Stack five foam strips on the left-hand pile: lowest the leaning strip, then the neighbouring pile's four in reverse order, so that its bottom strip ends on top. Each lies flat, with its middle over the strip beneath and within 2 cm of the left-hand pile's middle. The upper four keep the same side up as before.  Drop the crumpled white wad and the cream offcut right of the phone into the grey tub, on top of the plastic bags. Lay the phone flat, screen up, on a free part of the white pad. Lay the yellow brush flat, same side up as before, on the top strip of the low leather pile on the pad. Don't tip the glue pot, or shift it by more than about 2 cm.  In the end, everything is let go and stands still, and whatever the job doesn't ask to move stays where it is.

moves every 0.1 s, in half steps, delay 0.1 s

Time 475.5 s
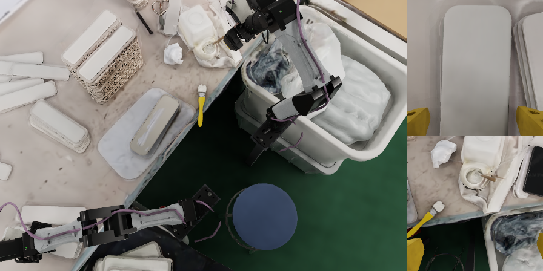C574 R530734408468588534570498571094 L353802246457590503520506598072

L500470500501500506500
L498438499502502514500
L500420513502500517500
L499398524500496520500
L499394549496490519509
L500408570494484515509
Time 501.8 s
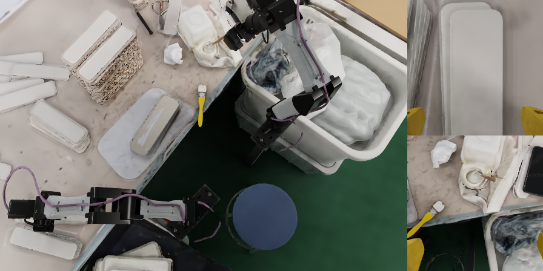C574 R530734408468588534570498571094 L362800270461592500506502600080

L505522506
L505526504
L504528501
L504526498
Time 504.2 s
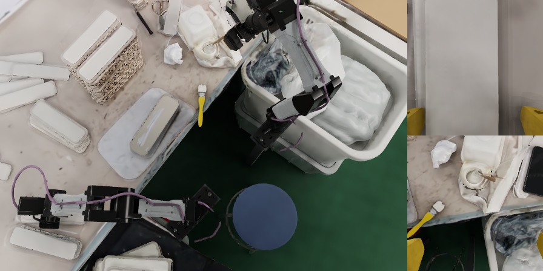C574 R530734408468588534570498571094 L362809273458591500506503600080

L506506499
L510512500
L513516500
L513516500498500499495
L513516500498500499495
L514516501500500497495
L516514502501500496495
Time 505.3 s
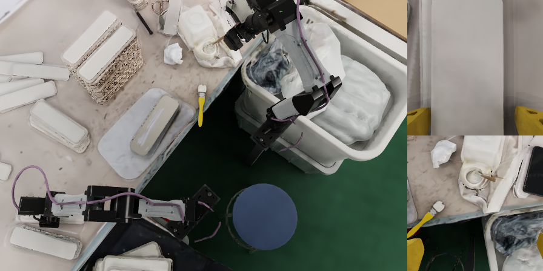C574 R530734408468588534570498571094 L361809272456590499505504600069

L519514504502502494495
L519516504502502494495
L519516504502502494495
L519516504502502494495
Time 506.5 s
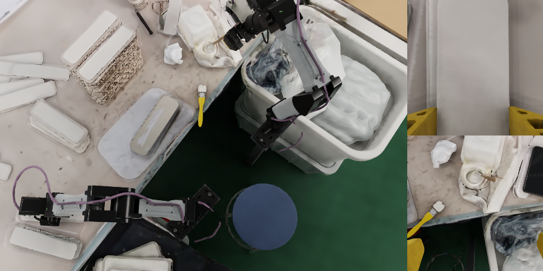C574 R530734408468588534570498571094 L361810272455589499505504600057

L519514504502502491500
L518514503502502491500
L518512503502502491500
L519512504502502491500
L519514504502502491500
L519512504502502491500
L519512504502502491500
L519512504500502493500
L519514504502502491500
L519512504502502491500
L518512503502502491500
L519512504502502491500
L519512504502502491500
L519514504502502491500
L518514503502502491500
L519514504502502491500
L519512504502502491500
L518512503502502491500
L518512503502502491500
L519514504502502491500
L519512504502502491500
L519514504502502491500
L518512503502502491500
L518494503500502493500
L518474503500502493500
L518444503502502497500
L515414504500502503500
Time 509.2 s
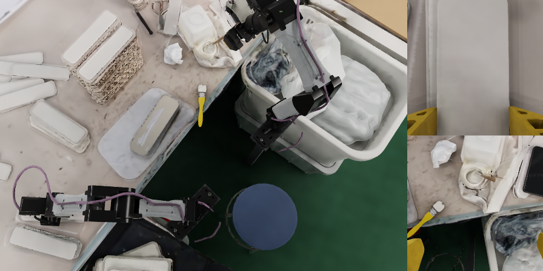C574 R530734408468588534570498571094 L362810272455589499506504600057

L502392494502502511500
L488378483500502520500
L473394460500506520500
L464414438498508519500
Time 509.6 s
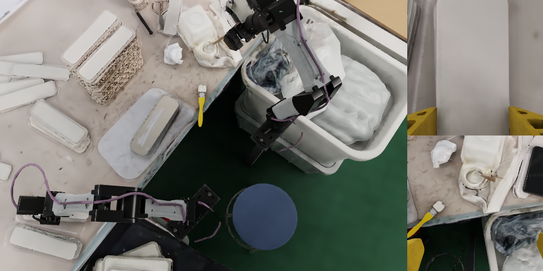C574 R530734408468588534570498571094 L365800273456590502507501600057

L459438412498512516500
L462456404497514510500
L467470431497516508500
L468488436496518505500
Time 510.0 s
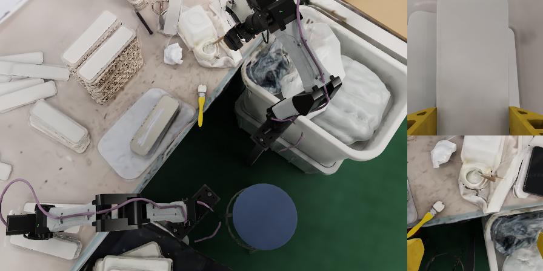C574 R530734408468588534570498571094 L360791260450587504508500600057

L473504435499520502500
L477506448499518502500
L478510446498514499500
L481514451495514496500
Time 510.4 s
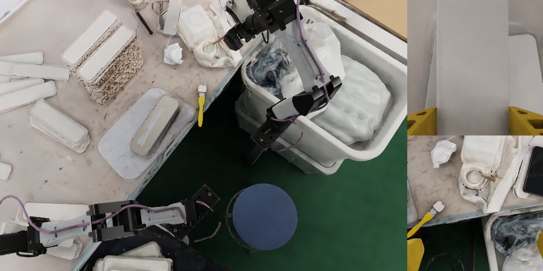C574 R530734408468588534570498571094 L356792251451587508515499599057

L481510466497512498500
L489522482496510495500
L496526489496506492500
L494526491495506494500
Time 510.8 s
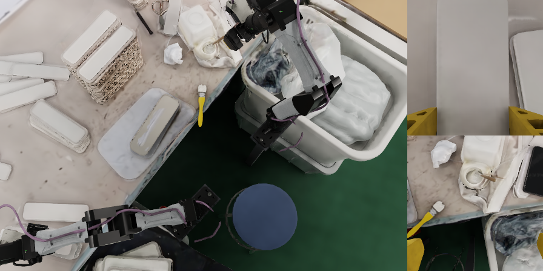C574 R530734408468588534570498571094 L355794247454588510518499598057

L493524490495504494500
L492518487494502498500
L491516486494502501500
L491514486493502502500
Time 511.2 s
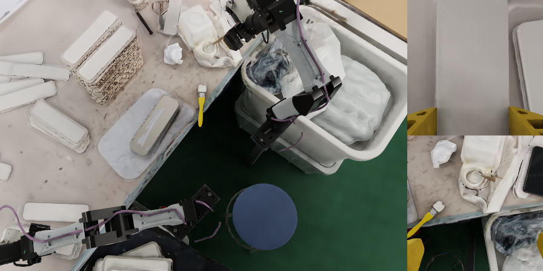C574 R530734408468588534570498571094 L355798247457590511519498598057

L491520486493502502500
L491522486494502501500
L492522484494500501500
L494518485494500501500
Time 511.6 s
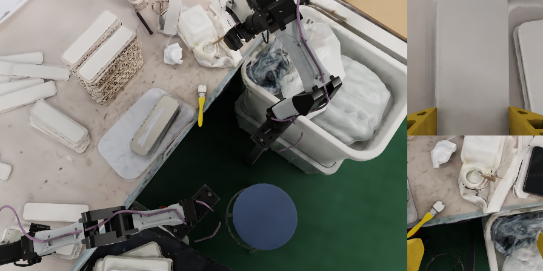C574 R530734408468588534570498571094 L355799247458590511520498598057

L491512486493502502500
L491510486493502502500
L491510486493500502500
L491510486493500502500
L492510484493500502500
L492510484493500502500
L492510484493500502500
L494510485494500501500
L494510485494500501500
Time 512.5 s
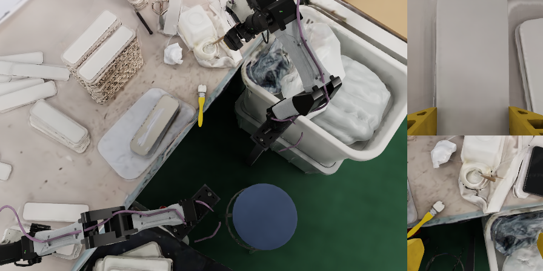C574 R530734408468588534570498571094 L355800247458590510520498598057

L494510488
L493506490
L493504490
L493502490
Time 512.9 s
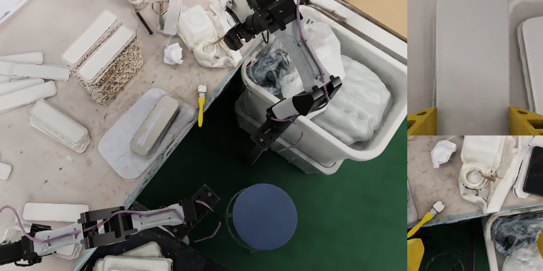C574 R530734408468588534570498571094 L355801247458590510520498598057

L493502490
L493502490
L493502490
L493502490
L492502491
L492498494
L491494496
L491490496
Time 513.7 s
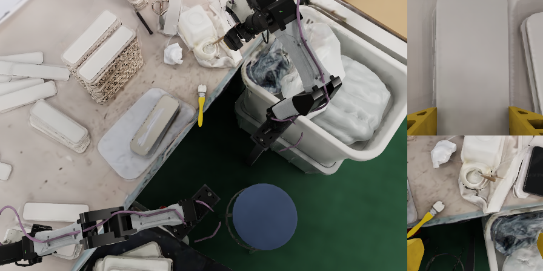C574 R530734408468588534570498571094 L355803247459591509520499598057

L492490497
L492490497
L492492497
L492492497
L492492497499500504516
L492492497499500504516
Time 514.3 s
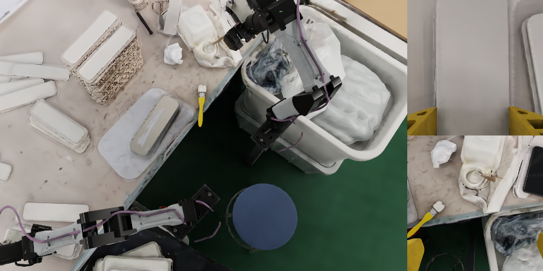C574 R530734408468588534570498571094 L355802246459591509520500598060

L494492498499500504510
L497492498
L497494498
L498494499
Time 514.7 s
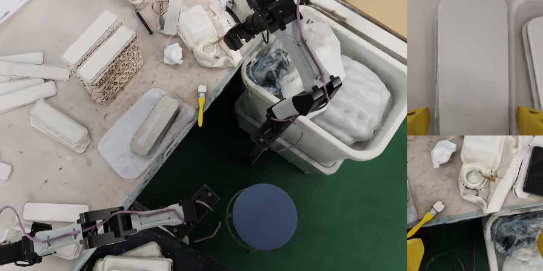C574 R530734408468588534570498571094 L354802246458590509520500598072

L498462499501500508500
L498430499504500515500
L502414514501498518500
L503398530502496521500
L506404559500492517506
L506422582498486513506
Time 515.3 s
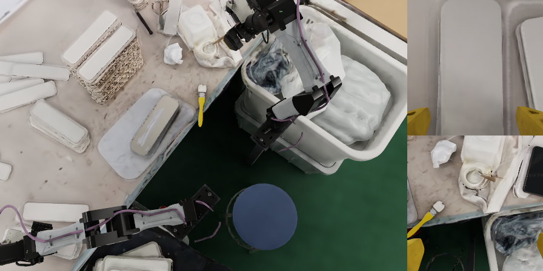C574 R530734408468588534570498571094 L356797247455589508520501598073

L512448604495484506507
L517466608494480501500
L515476586494478501505
L515478564494476501500
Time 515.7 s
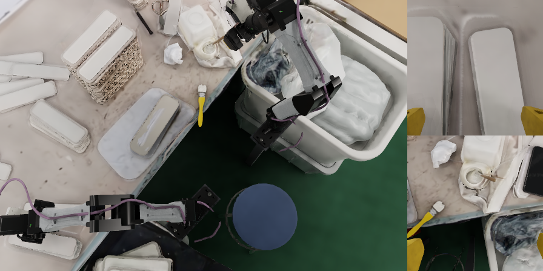C574 R530734408468588534570498571094 L358795265456589505518504598082

L513488537496476499500
L510496520497480498500
L508512503498484493500
L507532498498486489500
